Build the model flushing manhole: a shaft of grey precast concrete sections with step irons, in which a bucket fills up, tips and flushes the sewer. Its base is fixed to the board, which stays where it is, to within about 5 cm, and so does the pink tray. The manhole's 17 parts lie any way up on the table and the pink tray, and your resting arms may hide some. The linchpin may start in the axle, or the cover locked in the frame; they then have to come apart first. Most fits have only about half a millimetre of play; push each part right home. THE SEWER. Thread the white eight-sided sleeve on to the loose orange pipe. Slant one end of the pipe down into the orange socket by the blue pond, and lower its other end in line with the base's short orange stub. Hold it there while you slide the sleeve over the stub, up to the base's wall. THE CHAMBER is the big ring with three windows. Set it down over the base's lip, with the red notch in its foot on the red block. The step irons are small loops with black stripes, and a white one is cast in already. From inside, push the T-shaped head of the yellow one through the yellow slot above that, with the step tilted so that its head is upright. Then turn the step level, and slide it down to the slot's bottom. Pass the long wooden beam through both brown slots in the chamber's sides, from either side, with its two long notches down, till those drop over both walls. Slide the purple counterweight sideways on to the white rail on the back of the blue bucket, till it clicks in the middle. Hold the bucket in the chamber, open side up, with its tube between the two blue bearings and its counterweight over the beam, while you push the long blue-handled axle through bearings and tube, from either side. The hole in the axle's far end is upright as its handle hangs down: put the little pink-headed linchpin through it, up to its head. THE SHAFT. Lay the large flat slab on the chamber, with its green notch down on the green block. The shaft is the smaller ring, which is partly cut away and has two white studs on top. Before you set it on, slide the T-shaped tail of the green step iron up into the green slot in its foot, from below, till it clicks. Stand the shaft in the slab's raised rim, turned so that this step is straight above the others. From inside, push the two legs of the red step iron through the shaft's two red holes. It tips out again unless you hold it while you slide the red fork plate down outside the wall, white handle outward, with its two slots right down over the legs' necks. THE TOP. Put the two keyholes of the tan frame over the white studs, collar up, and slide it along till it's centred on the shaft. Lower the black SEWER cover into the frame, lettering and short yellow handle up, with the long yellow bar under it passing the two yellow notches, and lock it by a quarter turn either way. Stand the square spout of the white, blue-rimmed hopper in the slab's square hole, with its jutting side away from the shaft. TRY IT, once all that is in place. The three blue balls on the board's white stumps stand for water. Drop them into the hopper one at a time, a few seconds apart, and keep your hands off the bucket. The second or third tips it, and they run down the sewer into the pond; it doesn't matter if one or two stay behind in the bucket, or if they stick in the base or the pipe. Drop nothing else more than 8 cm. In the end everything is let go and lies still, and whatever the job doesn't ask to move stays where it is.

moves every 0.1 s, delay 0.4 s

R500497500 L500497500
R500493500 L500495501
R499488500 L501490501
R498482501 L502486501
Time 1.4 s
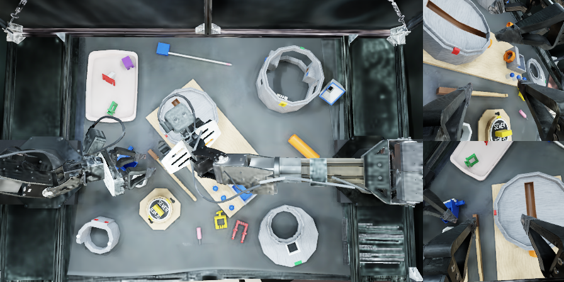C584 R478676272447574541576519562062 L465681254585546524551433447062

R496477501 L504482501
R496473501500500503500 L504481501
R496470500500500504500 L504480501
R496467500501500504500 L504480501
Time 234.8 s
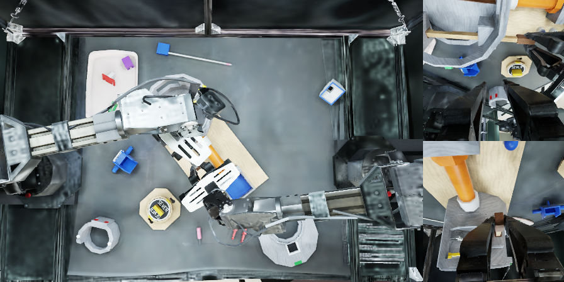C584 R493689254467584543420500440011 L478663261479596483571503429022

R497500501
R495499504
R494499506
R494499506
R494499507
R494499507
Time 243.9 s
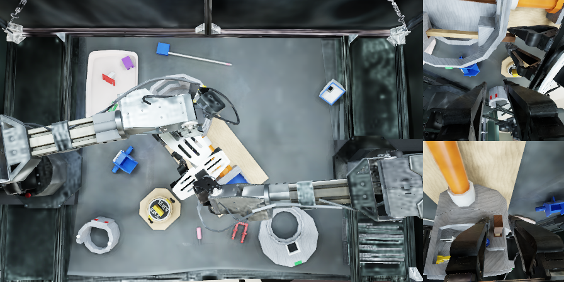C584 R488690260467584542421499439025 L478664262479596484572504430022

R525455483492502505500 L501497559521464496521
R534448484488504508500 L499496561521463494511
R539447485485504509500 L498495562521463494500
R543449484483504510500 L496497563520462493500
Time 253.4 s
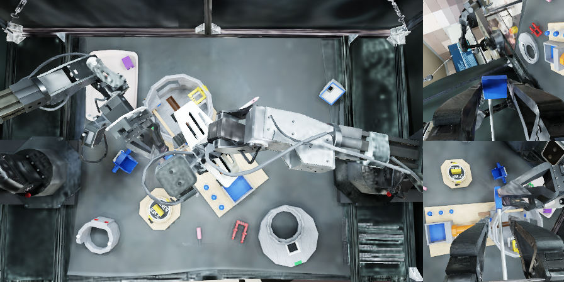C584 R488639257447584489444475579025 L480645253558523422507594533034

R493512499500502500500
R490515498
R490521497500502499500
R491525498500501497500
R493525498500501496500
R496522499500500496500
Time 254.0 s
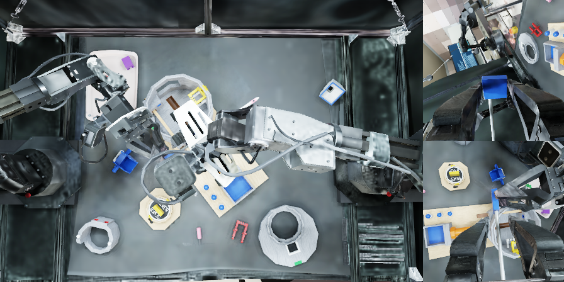C584 R486638257444582491447473580025 L480645253558523422507594533034

R496520499500500497500
R496521498500500497500
R495523497500500496500
R495524497500500496500
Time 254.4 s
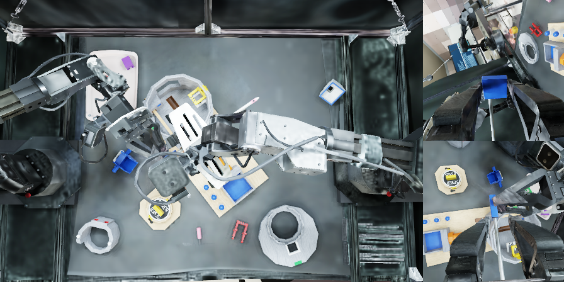C584 R483641257443582491448473581025 L480645253558523422507594533034

R497522498500499496500
R499517499500499497500
R500516499500499496500
R500516500500500496500
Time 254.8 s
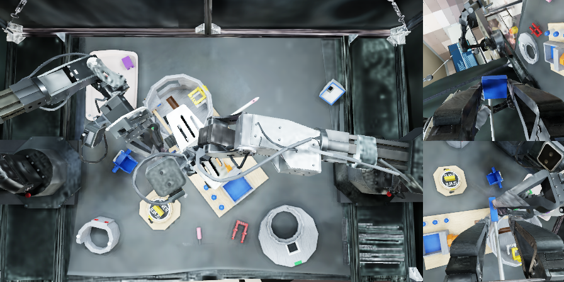C584 R482643257443582492448473581025 L480645253558523422507594533034

R500516500500500496500
R500515500500499497500
R500511499
R500507499
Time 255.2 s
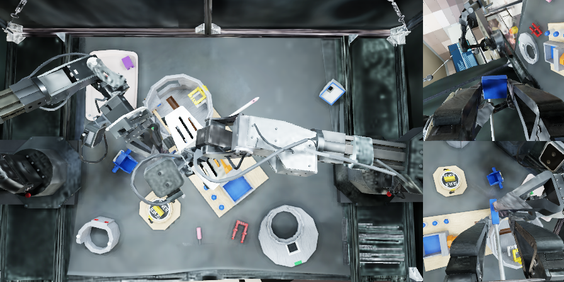C584 R482644257444582491448473581025 L480645253558523422507594533034

R500504499
R500503499
R500501499
hold
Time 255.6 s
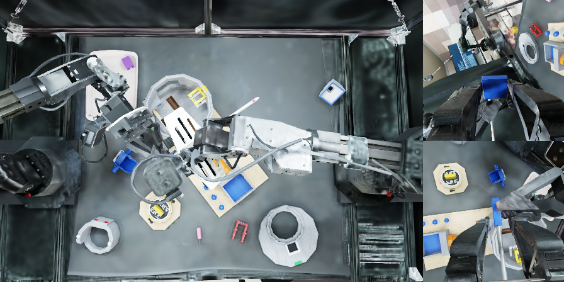C584 R482647257445583491447474581025 L480645253558523422507594533034

hold
hold
R500500500500500500474
R500500501500500500474
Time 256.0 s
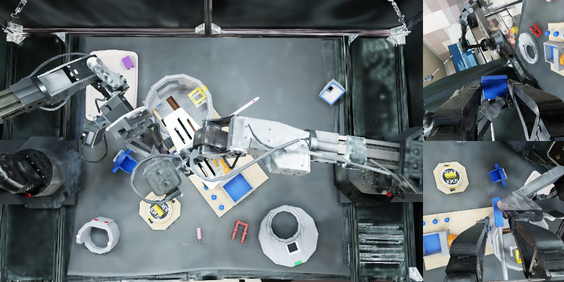C584 R482647256446584491447475581025 L480645253558523422507594533034

R500500501500500500487
R500500501500500500491
R500500500500500500491
R500500501500500500491
hold
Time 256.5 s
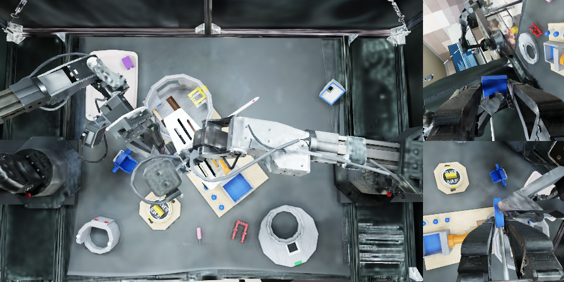C584 R482647256446584491447475581010 L480645253557523422507594533034

hold
hold
hold
hold
L500500500500500500516
L500501500500500500516
L500500500500500500514
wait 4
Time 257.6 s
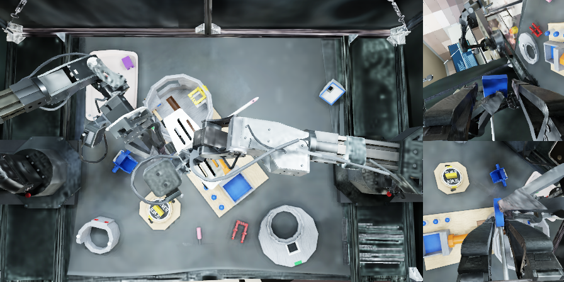C584 R482648256446584490447475581010 L480645253557523422507594533049

L497499505
L494498510
L492496513
L491497515
L492497513
L493498510
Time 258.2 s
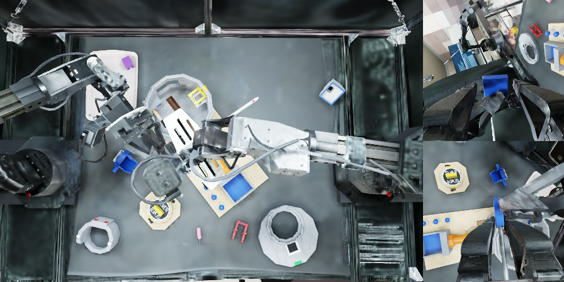C584 R482648256446584490447475581010 L479644254557523421507594533049

L494499508
L494499508
L495499508
L494498509
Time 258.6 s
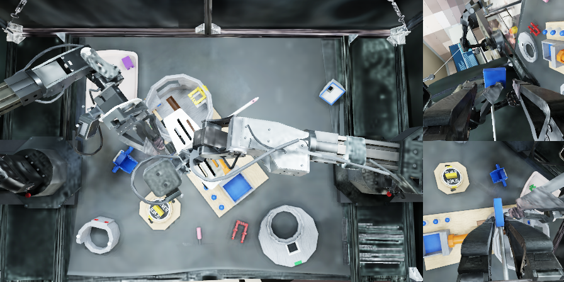C584 R482648256446584490447475581010 L476643258557523421508594533049

L495499507
L497499505
L499500503
L499500502
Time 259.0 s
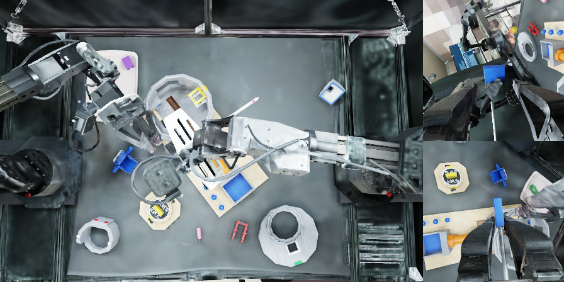C584 R482648256446584491447475581010 L475642260557523421508594533049

L499501502
L499500502
L499501502
hold
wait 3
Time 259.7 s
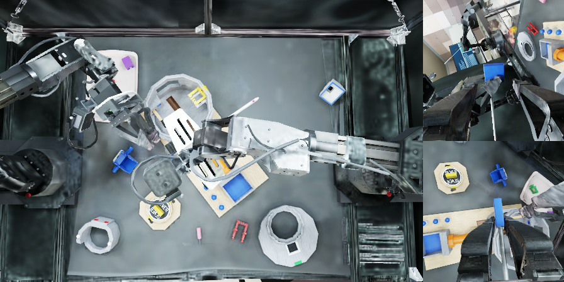C584 R482648256446584491447475581010 L474642261557523421507594533049

R508508506501499496491 L497503498507501499500
R515517512502498492491 L494506495513503499500
R530532524503496485491 L489509494525506497500
R542542533503495480491 L486511494534509496500
R554545536502494476491 L483510499540511495500
R561544535500493474491 L482510504542512494500
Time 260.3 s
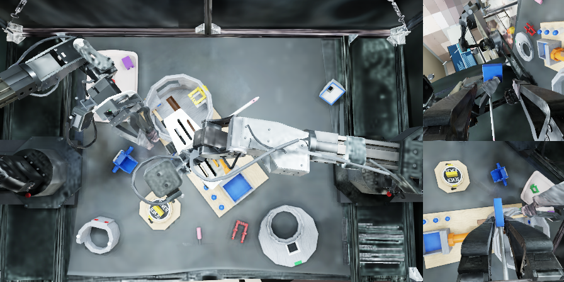C584 R485651258451587491443476579010 L473644261556531423507590542049

R567540531497492474491 L482507511543512494500
R571537527496492474491 L482504516544512494500
R575531522493492474491 L483498521544512494500
R577526518490491474491 L483494526544512494500
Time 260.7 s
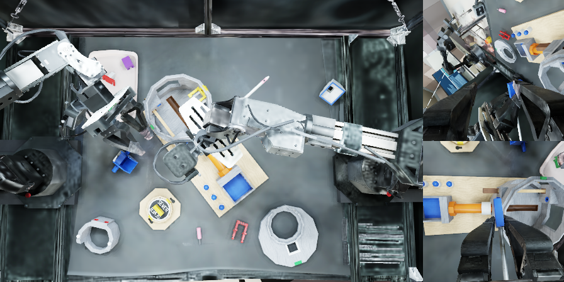C584 R500664268474596490433490573010 L467648261551558436517567573049

R580522513485488474491 L484487530544512494500
R582520508481485474491 L484481532544512495500
R567522501475478482491 L483474533545512495500
R549525495470473490491 L484468534545512495500
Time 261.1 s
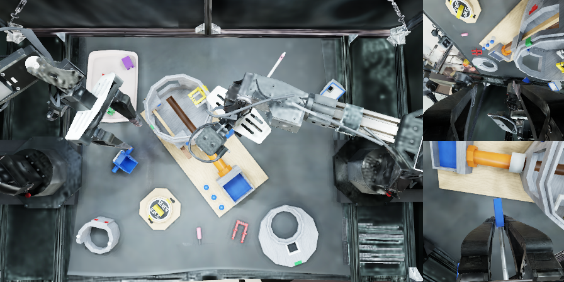C584 R528676277510597479424521562010 L460648269548582471532514594049

R525530492468470500491 L483463533544510496500
R510533490468470507491 L484460532542509497500
R500535488468470513491 L487464525535508498500
R497536488468471516491 L490470519528507499500
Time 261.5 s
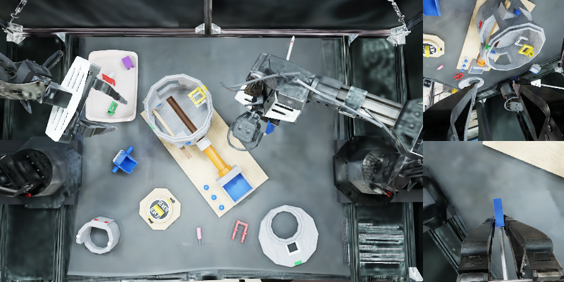C584 R547681279533587463417545533010 L454641279551586505542470586049

R495539489470474518491 L495481511517504500500
R494541490471477519491 L499491506509503501500
R495537492477483515491 L502497503504503501500
R498531494482488511491 L503498502503503501500
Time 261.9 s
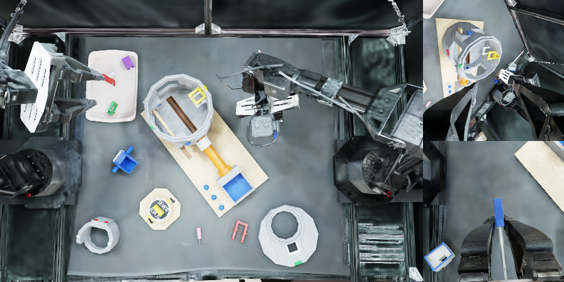C584 R548692275538575446408533480010 L448629288556576535546437563049

R500519496490494505491 L503498502503502501500
R502509498495498501491 L502499503503502501500
R503503499 L502499502
R503501500 L502500501
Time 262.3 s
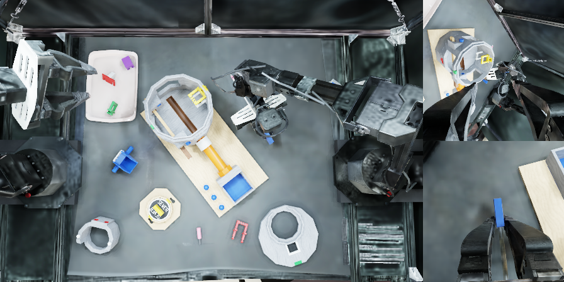C584 R545705272538565435412503452010 L447627289556574538546434559049

R503501500
R503501500
R502500500
hold
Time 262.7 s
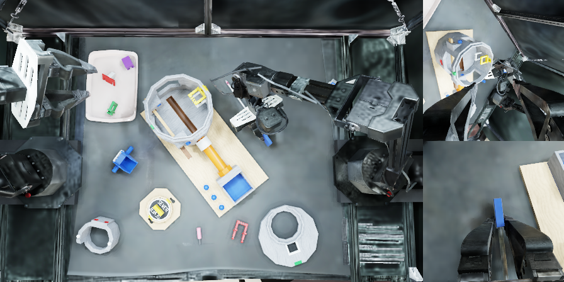C584 R545707272538564434413499450010 L448627290556573539547433557049

hold
hold
hold
R501503500498501499491
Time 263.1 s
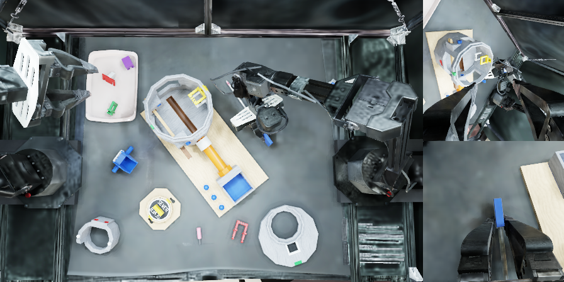C584 R546707272538563433413500450010 L448627290556573539548433557049

R500505500496502497491
R500506501495503496491
R500506501494502496491
R501505500496502498491
R501502500
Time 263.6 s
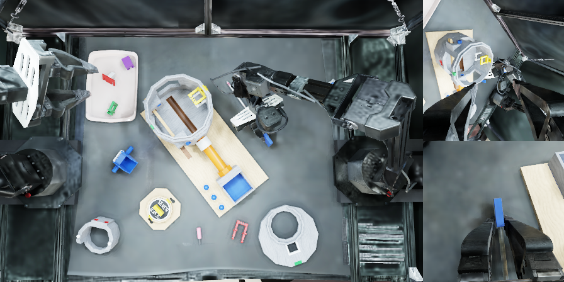C584 R546708272539561431413500451010 L448627290556573539548433557049

hold
hold
hold
R501501500500500499516
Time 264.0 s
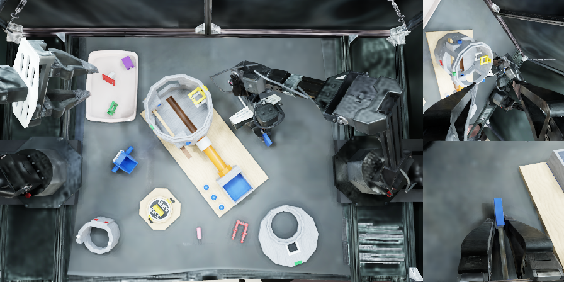C584 R546709272539556427412500453010 L448627290556573539548433557049

R501501499500500499516
R500500500500500499512
hold
hold
hold
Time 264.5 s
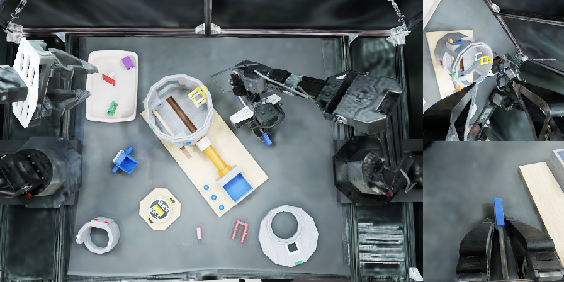C584 R546709272539556427412500453022 L448627290556573539548433557049

hold
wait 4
L502508508499500504500
L505516516499501508500
L507529528498502513500
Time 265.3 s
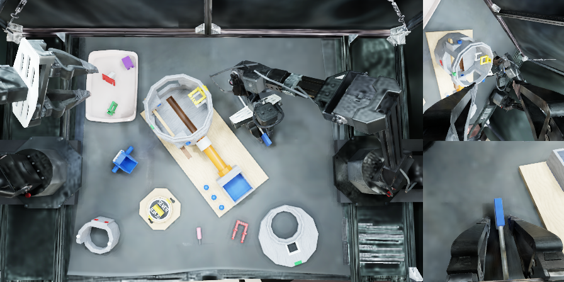C584 R546709272539556427412500453024 L448627290556573539548433557049

L508538536498502517500
L505548541496503519500
L503551543495504520500
L497553543493504519500
L494554541492505518500
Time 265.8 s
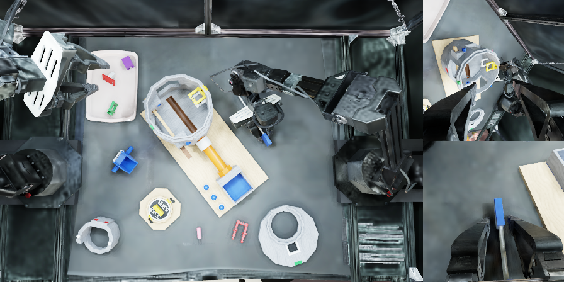C584 R546709272539556427412500453024 L451636297546581535559442556049

L489555537491505516500
L487556535491505515500
L483557531490505514500
L481557529489505513500
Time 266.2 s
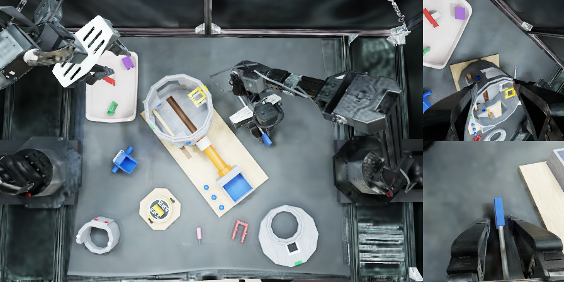C584 R546709272539556427412500453024 L451660313524594523577467554049

L479554524490504511500
L479553519491504509500
L483541513494503506500
L487530509496501504500
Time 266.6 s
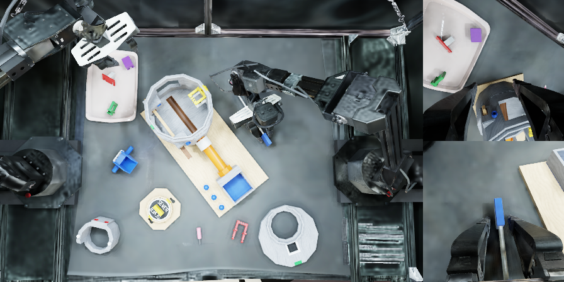C584 R546709272539556427412500453024 L447679323509599510585487551049

L493513506
L496501504
L498495504
L498493503
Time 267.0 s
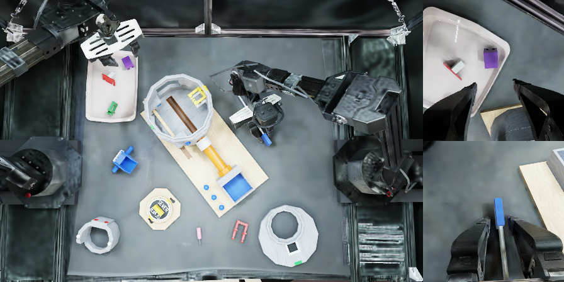C584 R546709272539556427412500453024 L441697327499600499588501547049

L498493503
L498492503
L498493503
L499493502
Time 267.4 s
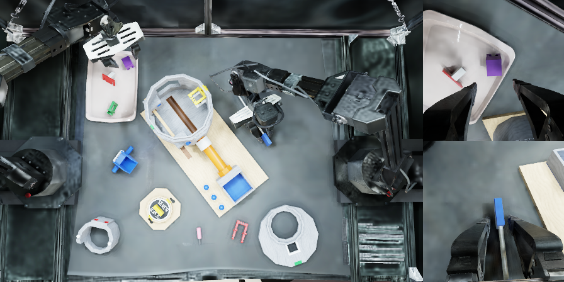C584 R546709272539556427412500453024 L441700328498600498588502547049

L500495501
L500497501
hold
hold
hold
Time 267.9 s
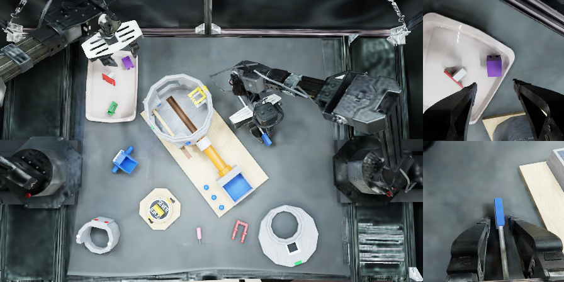C584 R546709272539556427412500453024 L440698328499600499588501547049

L501506499
L501511499501501500500
L500516498
L500519496
L499520495
L498520494
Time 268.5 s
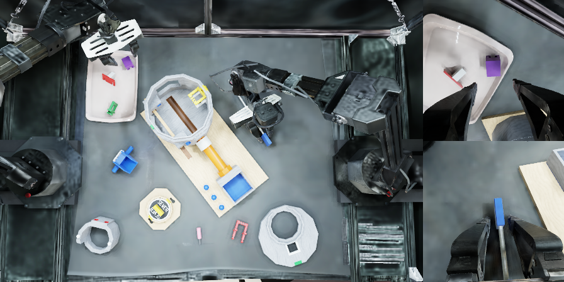C584 R546709272539556427412500453024 L441698329500600501588500547049

L498516493
L498516494
L498517493
L497518493
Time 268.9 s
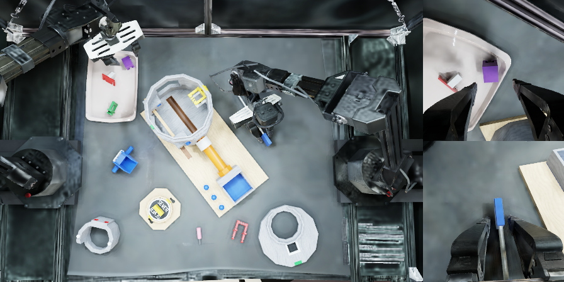C584 R546709272539556427412500453024 L441702330501600503588498547049

L498517494
L498514493
L498511494
L498509494
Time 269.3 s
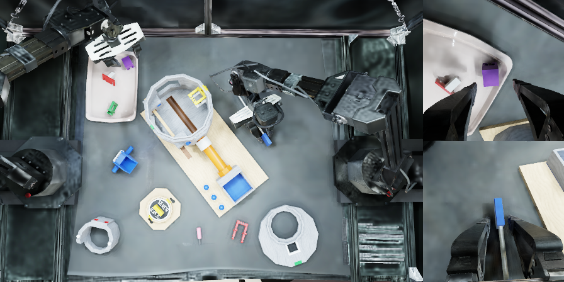C584 R546709272539556427412500453024 L441704330501600503588498547049

L497509493
L497509493
L498509493
L499507495
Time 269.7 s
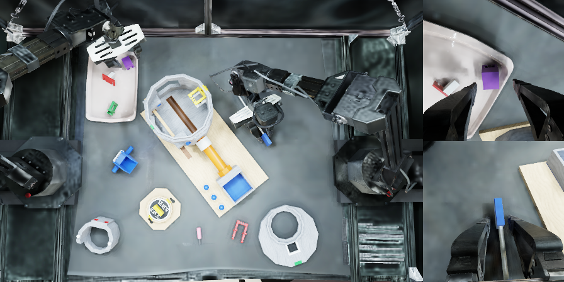C584 R546709272539556427412500453024 L441705330500600503588498547049

L499504497
L499503498
hold
hold
hold
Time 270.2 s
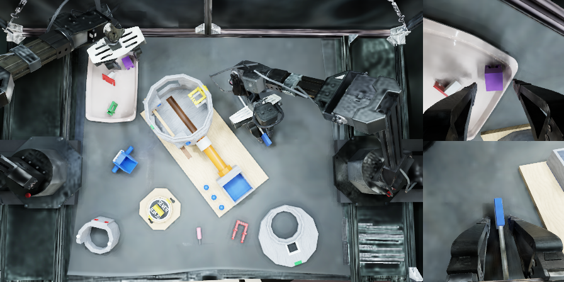C584 R546709272539556427412500453024 L440707329499600501588500547049

hold
L501500500501500499460
L501500499501500499460
L501499500501500500464
L500499500500500500477
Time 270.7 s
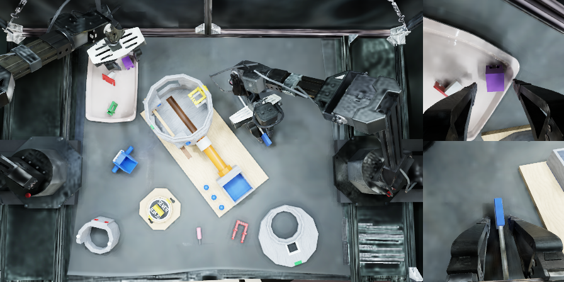C584 R546709272539556427412500453024 L440707328499600501588501547049

L501499500500500500477
L501498500500500500477
hold
L501498501
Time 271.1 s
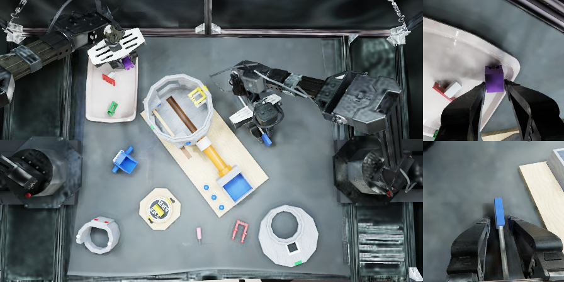C584 R546709272539556427412500453024 L440708328499600501588500547024

hold
hold
L501499501
hold
L501499502
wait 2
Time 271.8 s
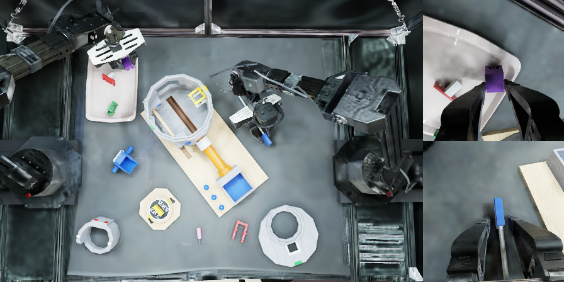C584 R546709272539556427412500453024 L440708328499600501588501547024

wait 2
R499498503 L500497500
R497495506 L501493501
R493489513501501500500 L502488501
R492485519502502500500 L501484501
R492476523511505501500 L512472503502500497490
R492468524518508503500 L522463505503500494490
R491454524528513508500 L541455506504500490490
R492445525534516511500 L552452506503499488490
R497440523535519513500 L558448502503500487490
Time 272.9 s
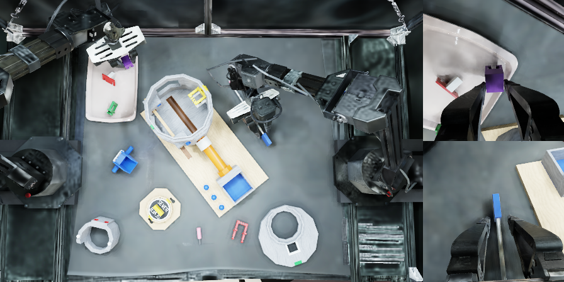C584 R543705277538558428411503455024 L441703328499600500588500547024

R501439521534521515500 L559446499502501486490
R505438518531522517500 L556444494502502486490
R507437517530523519500 L554443491501502485490
R511436515527523521500 L551443485501503485490
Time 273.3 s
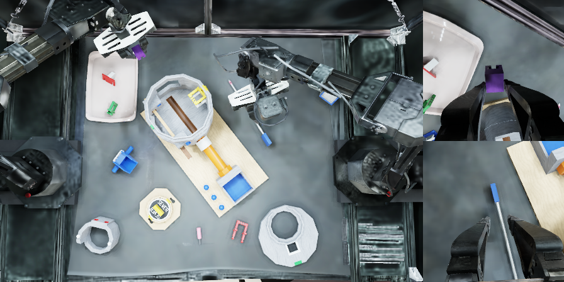C584 R540688286520585451404507473024 L458688330512599504587488548024

R514435513526523523500 L550441482500504485490
R519435510523523526500 L546438478500505485490
R521435508522523528500 L544438474500505486490
R525437505519522529500 L539438470499506486490
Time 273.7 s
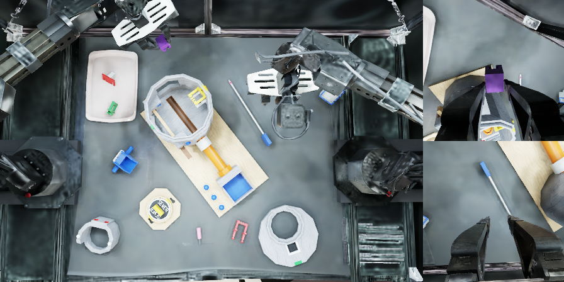C584 R541665292489598486401489501024 L477669328529596505584473546024

R526440503517521529500 L537437466499507486490
R523455501512516523500 L532437464499508486490
R518467501509512518500 L529438461498509486490
R509486502504507510500 L525475480496501495490
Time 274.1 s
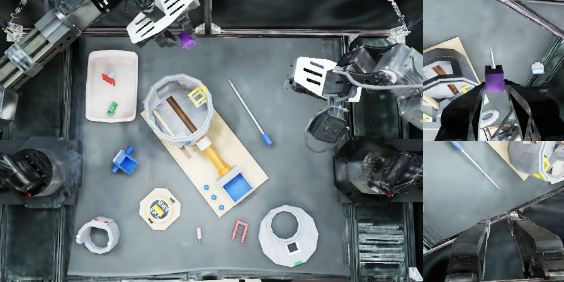C584 R548641294458588520414454520024 L493648319545589502581459541024

R502498504501503504500 L522512500494494504490
R498505505 L517548520493488513490
R497506505 L512562530493485516490
R496506504 L507568532494483517490
